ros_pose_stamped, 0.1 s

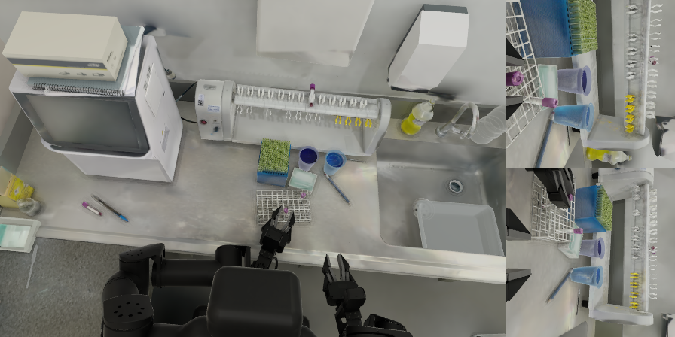R 257 -224 115, 95 16 -27, 17 -99 0, 29. L 398 -78 74, 93 -33 -19, -33 -94 0, 30. Camera 62 6 1159, 41 3 -91, 9 -100 1
right_pose: {position: {x: 0.2570, y: -0.2236, z: 0.1149}, orientation: {x: -0.795, y: -0.065, z: -0.600, w: 0.052}}
right_gripper: {position: 0.0293}
left_pose: {position: {x: 0.3978, y: -0.0785, z: 0.0738}, orientation: {x: 0.760, y: -0.131, z: 0.627, w: 0.107}}
left_gripper: {position: 0.0302}

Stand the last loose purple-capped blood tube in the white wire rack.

right_pose: {position: {x: 0.2570, y: -0.2235, z: 0.1147}, orientation: {x: -0.796, y: -0.065, z: -0.600, w: 0.052}}
right_gripper: {position: 0.0301}
left_pose: {position: {x: 0.3701, y: -0.0638, z: 0.0873}, orientation: {x: 0.771, y: -0.122, z: 0.616, w: 0.105}}
left_gripper: {position: 0.0304}
